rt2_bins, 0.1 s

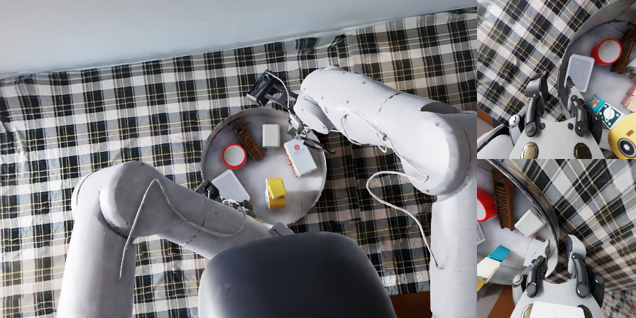R 461 -129 47, 9 10 -99, 73 -68 0, 29. L 290 57 52, 44 37 -82, 64 -77 0, 30. Camera 175 31 1277, 18 -2 -98, -11 -99 0

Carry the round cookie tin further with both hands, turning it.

0 129 128 128 128 128 128 255 128 128 128 128 128 128 255
